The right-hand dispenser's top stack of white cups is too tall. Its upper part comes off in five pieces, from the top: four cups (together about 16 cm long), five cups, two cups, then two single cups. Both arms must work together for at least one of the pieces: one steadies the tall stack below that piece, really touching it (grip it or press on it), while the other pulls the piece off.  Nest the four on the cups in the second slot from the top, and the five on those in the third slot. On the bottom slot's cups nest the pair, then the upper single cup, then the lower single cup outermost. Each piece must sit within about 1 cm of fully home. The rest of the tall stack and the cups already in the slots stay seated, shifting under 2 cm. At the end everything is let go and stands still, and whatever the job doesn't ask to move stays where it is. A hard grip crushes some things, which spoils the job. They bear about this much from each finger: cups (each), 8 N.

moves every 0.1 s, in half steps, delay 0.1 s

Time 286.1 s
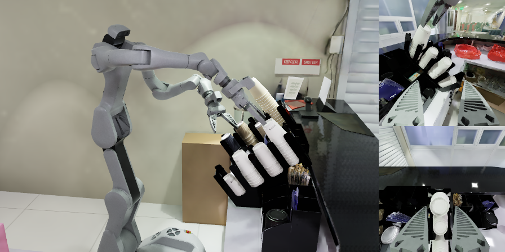C520 R590645662572569491487501401074e452579636 L551678714533550420407501462119e458646834 E500530

R500490506
R500490504
R501494504
R501496502
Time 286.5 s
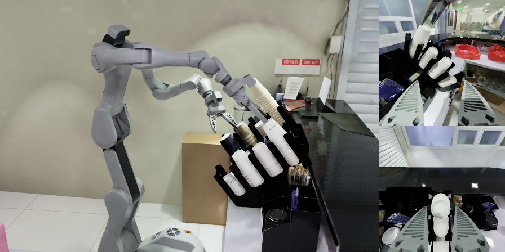C520 R590643663572569491487501401074e454578637 L551678714533550420407501462119e458646834 E500530

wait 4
R508508499
R516518498
R518528497
R518534497
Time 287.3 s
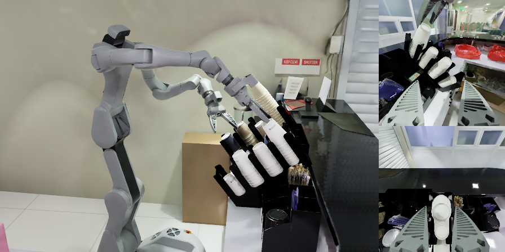C520 R593643663573568492487502401074e455578638 L551678714533550420407501462119e458646834 E500530

R518538495
R518538495498498501500
R516536496498498501495
R516534496498500501495
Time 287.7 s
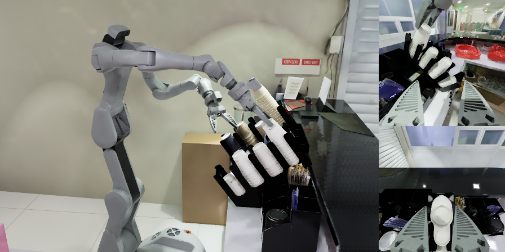C520 R597648663573568492488501401073e457581641 L551678714533550420407501462119e458646834 E500530

R509526496498500501495
R501516497
R499510496
R499510496
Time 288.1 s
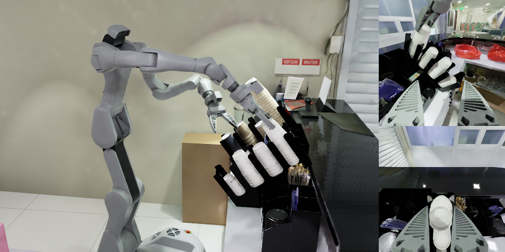C520 R599651663573568492488501401068e459583643 L551678714533550420407501462119e458646834 E500530

R499510496
R499512496
R497510497
R497508499
R497508499
R497506499
R497506499
R497506499
R497506499
R497506499
R497506499
R497506499
R497504499
R497504499
R491488499
R483472500
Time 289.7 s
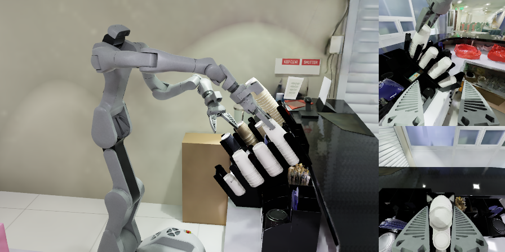C520 R599651662573568492488501401067e458583643 L551678714533550420407501462119e458646834 E500530

R473454502
R469442503
R463432504
R458426503
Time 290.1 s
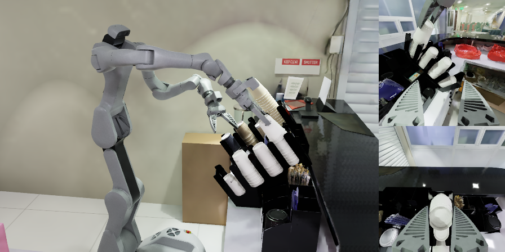C520 R593645663572569492488500401067e455579639 L551678714533550420407501462119e458646834 E500530

R456422504
R456422504e471474475
R448432505e468480474
R439448504
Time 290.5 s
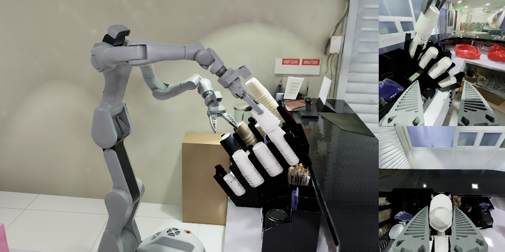C520 R583633664572569492488501401067e449573633 L551678714533550420407501462119e458646834 E500530

R432490507500500500500
R426526507
R417560508
R412578506
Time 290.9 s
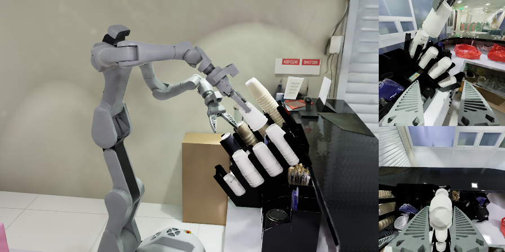C520 R569634667572569492489500401067e440574626 L551678714533550420407501462119e458646834 E500530

R411580509503502501500
R409580509e442530473
R409580509e442530477
R414570512
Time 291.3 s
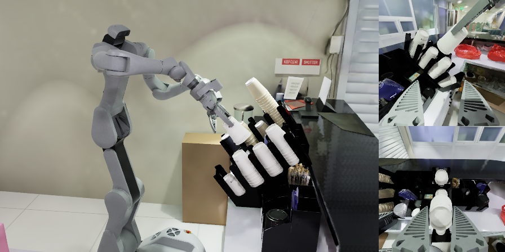C520 R550652669571570492489500401067e428582619 L551678714533550420407501462119e458646834 E500530

R414574510503502501500
R410580511
R422572509
R433568509
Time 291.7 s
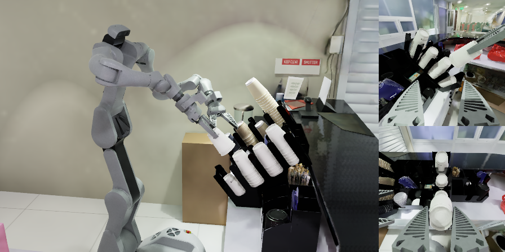C520 R533668671571570492489500401067e417590616 L551678714533550420407501462119e458646834 E500530

R461564504
R484562502
R509556496
R523550498
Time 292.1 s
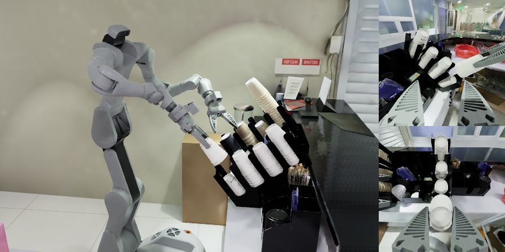C520 R526681671571570492488501401067e412597616 L551678714533550420407501462119e458646834 E500530

R519528499
R507508502e511496502
R503498501
R510488498
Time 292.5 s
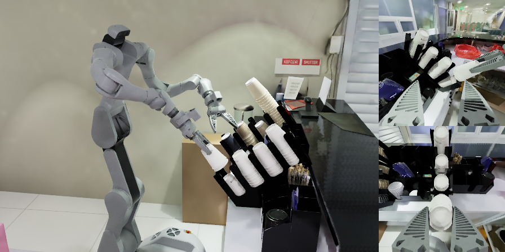C520 R528687671570571492488501401067e415599617 L551678714533550420407501462119e458646834 E500530

R507490497
R507490497
R506492498
R504494499
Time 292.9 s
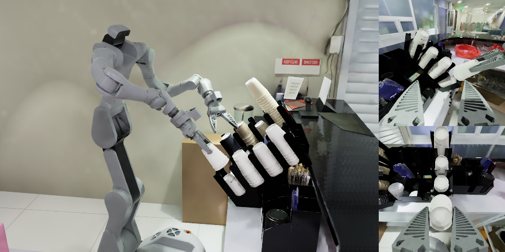C520 R529686671571571492488501401067e415598617 L551678714533550420407501462119e458646834 E500530

hold
hold
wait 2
R508508499501500508500
R514514497502500516500
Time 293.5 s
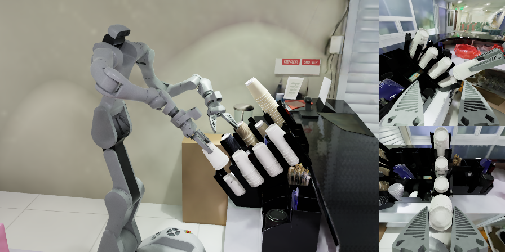C520 R529686671570571492488501401067e416598617 L551678714533550420407501462119e458646834 E500530

R521516498500498511500
R523520500
R518530502
R512536504
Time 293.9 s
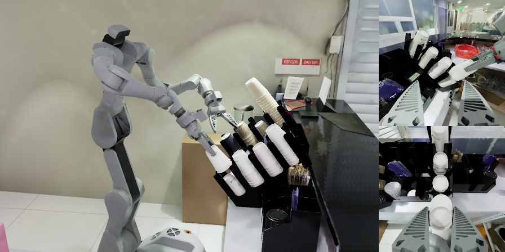C520 R533689670566575493487501401067e422596618 L551678714533550420407501462119e458646834 E500530

R514534503e523504508
R513532501e523502508
R522532500
R525538499
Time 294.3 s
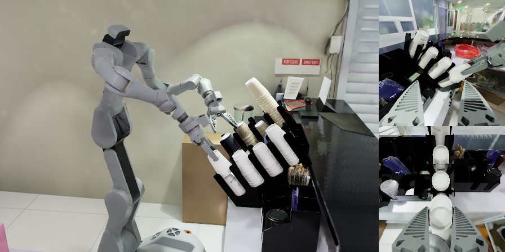C520 R537696670566575493487501401067e426598620 L551678714533550420407501462119e458646834 E500530

R523548500
R526548501
R527544503
R525542503
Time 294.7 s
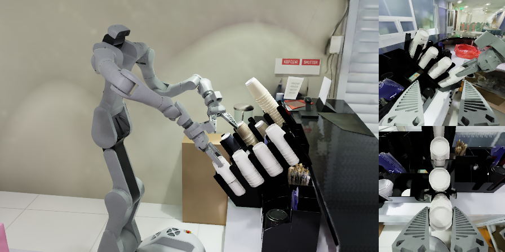C520 R543704669565575493487501401068e430601623 L551678714533550420407501462119e458646834 E500530

R525542503
R525540503
R523540504
R522540502
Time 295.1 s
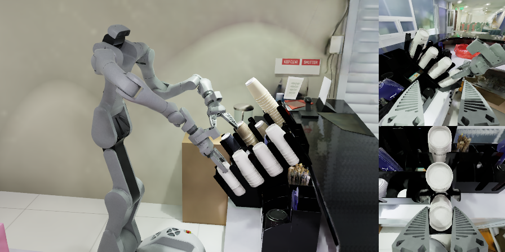C520 R548711668566575493487501401068e435606626 L551678714533550420407501462119e458646834 E500530

R520538503
R519534504
R508522505500498500507
R498512507500498500507
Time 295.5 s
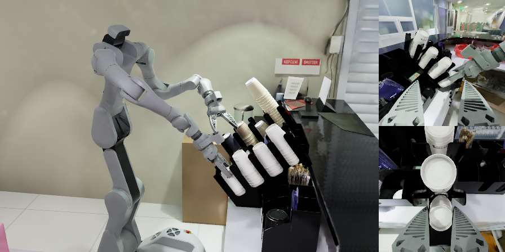C520 R553717667566575493488501401069e438609630 L551678714533550420407501462119e458646834 E500530

R498506505
R497506503
R495506504
R495506504
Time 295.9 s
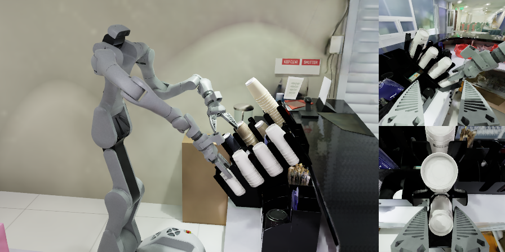C520 R553717668566575493488501401073e438610630 L551678714533550420407501462119e458646834 E500530

R497504503
hold
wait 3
R485480501
R471462503
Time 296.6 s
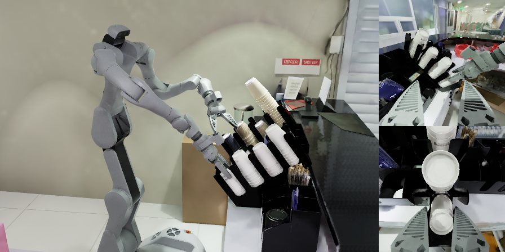C520 R552718669566575493489501401073e437609629 L551678714533550420407501462119e458646834 E500530

R465444498
R463436497
R459424499
R457416499
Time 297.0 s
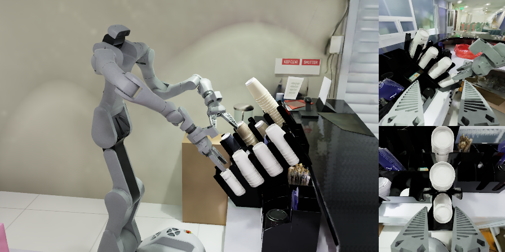C520 R545707670566575494489502401073e433604625 L551678714533550420407501462119e458646834 E500530

R485410495
R513408491
R560406488498502494500
R587412486497500493500e537472512
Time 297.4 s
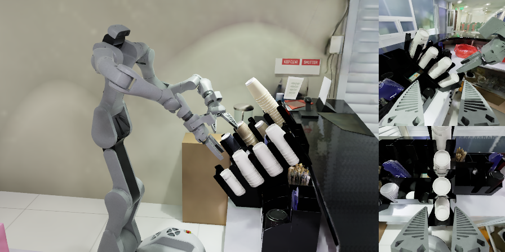C520 R543691670566575493488502401073e430595621 L551678714533550420407501462119e458646834 E500530

R597418486
R596422487499500496500
R598418488
R597418490498500494500
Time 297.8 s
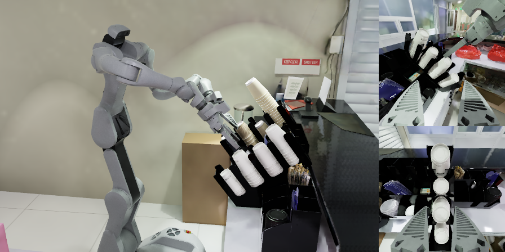C520 R562675667568573492487501401073e439590625 L551678714533550420407501462119e458646834 E500530

R599416490498498494500
R598418492498498494500
R591420491e549486543
R584426495500500496500e548490546
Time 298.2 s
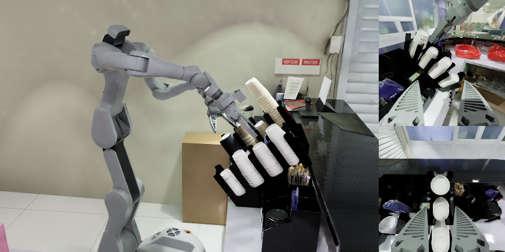C520 R582659664571570492488501401073e449584632 L551678714533550420407501462119e458646834 E500530

R560456494
R545466500
R525474503
R508484505
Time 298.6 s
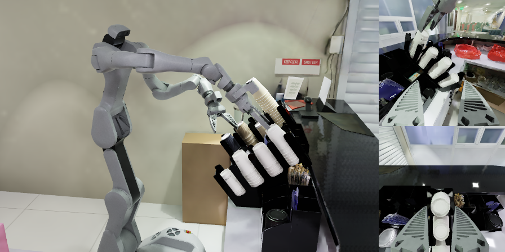C520 R594650663572569491487501401073e456583639 L551678714533550420407501462119e458646834 E500530

R500492504
R499492503
R499492503
R501496502
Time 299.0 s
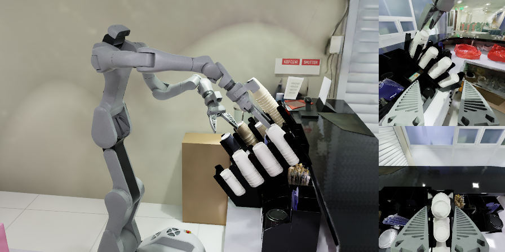C520 R595649663572569492488501401073e456582640 L551678714533550420407501462119e458646834 E500530

hold
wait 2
R508508499
R516516498
R518528497
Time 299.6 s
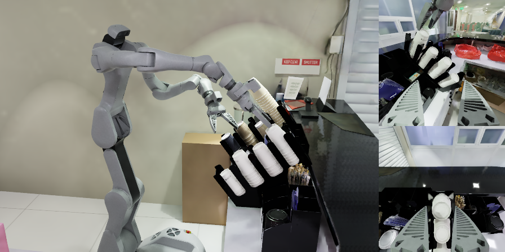C520 R596649663572569492488502401073e457582641 L551678714533550420407501462119e458646834 E500530

R516534498498500501500
R516538496
R518536495
R519534495498500501495
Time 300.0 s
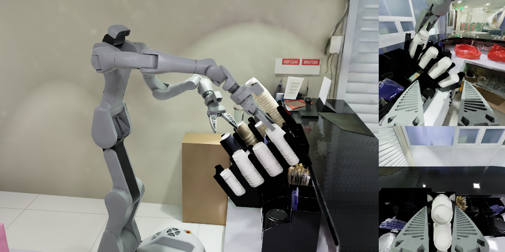C520 R600653663573568492488502401073e460585645 L551678714533550420407501462119e458646834 E500530

R518534495498498501495
R507528497498498501495
R499518496
R497512497
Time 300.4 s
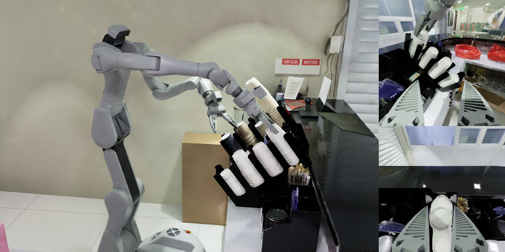C520 R604657662573568493488501401067e462587648 L551678714533550420407501462119e458646834 E500530

R497512497
R497510497
R497510497
R497510499
R497508499
R497506499
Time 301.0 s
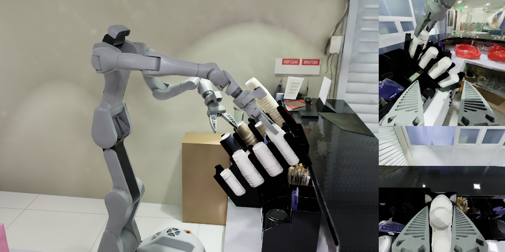C520 R603657662573568492488501401067e462588648 L551678714533550420407501462119e458646834 E500530

R497504499
R498504501
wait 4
R494484500500500504500
R490466502501500508500
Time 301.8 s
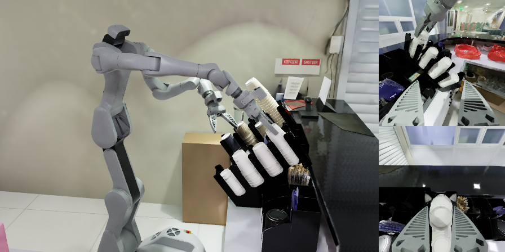C520 R603658662572569492489501401067e461587648 L551678714533550420407501462119e458646834 E500530

R479448502
R475434503
R467430502
R460424502
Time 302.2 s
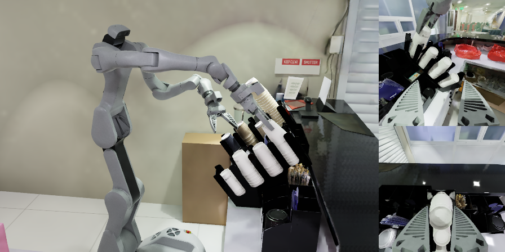C520 R597652663569572492489500401067e460582645 L551678714533550420407501462119e458646834 E500530

R458420503
R458418503e469476465
R452426504e464482462
R441446502
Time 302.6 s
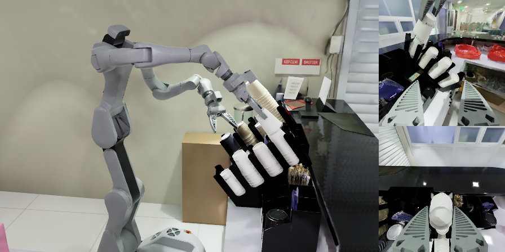C520 R588639665570571492489501401067e454577637 L551678714533550420407501462119e458646834 E500530

R431486503
R425518505
R415550507
R410570505
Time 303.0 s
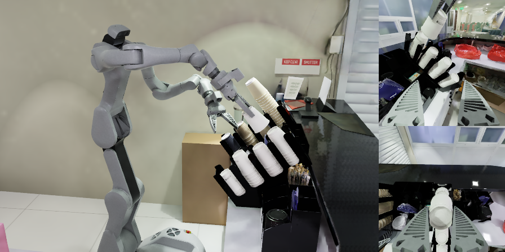C520 R573640667570571493489500401067e444578628 L551678714533550420407501462119e458646834 E500530

R408574506
R409574507
R409574507e438530473
R407574508503502501500e438528477
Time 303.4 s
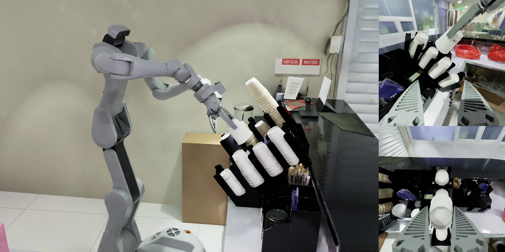C520 R554656669570571493489500401067e431586621 L551678714533550420407501462119e458646834 E500530

R411564509
R411570509
R419568508
R429562506
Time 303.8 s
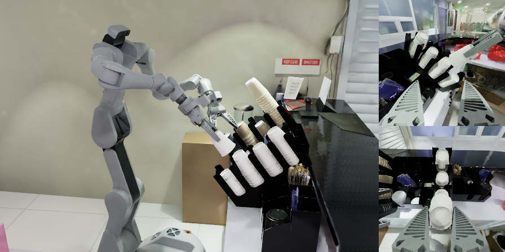C520 R535672671570572493490500401067e419593617 L551678714533550420407501462119e458646834 E500530

R460558502
R485558499
R509554496
R525550497
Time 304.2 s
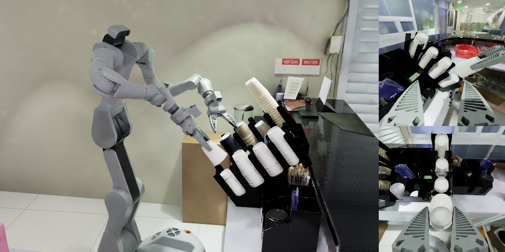C520 R528684671569572493489501401067e414599617 L551678714533550420407501462119e458646834 E500530

R521524498
R508504499
R506496498
R507494497
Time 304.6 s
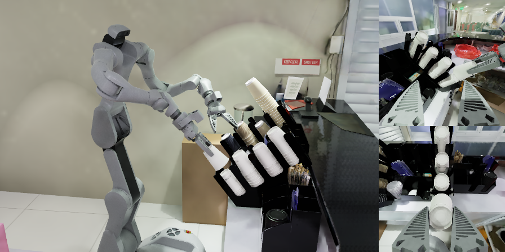C520 R530690671569572493489501401067e416602618 L551678714533550420407501462119e458646834 E500530

R507494497
R506494498
R506494498
R504494499
R504496499
R504496499
R502496499
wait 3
R508504499502500510500
R516510496504500522500
R520518497501498515500
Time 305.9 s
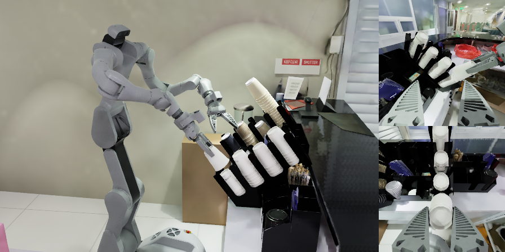C520 R531690671565575493488502401067e418601618 L551678714533550420407501462119e458646834 E500530

R523522498
R513534501
R510540503
R510540503
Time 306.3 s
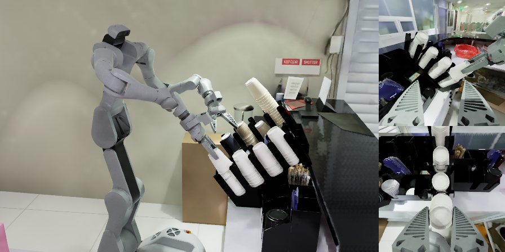C520 R537694670563577494488502401067e424600620 L551678714533550420407501462119e458646834 E500530

R510540503e519504510
R515546501e521508511
R525542499
R525548499
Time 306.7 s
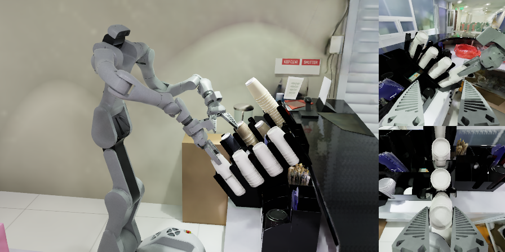C520 R540701669563578494488502401067e428602622 L551678714533550420407501462119e458646834 E500530

R524550501500500500500
R524548501
R522546502499498498500
R520542503
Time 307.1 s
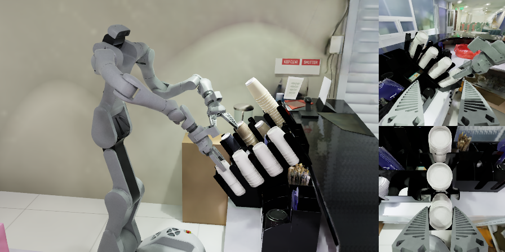C520 R547709668564577493488501401067e432607625 L551678714533550420407501462119e458646834 E500530

R516542502
R505528502501500502507
R498512505503500501507
R496506506
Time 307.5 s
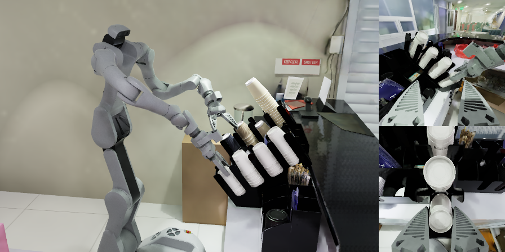C520 R550714668564576494489501401071e435610628 L551678714533550420407501462119e458646834 E500530

R494506502
R494506502
R494506502
R496504501
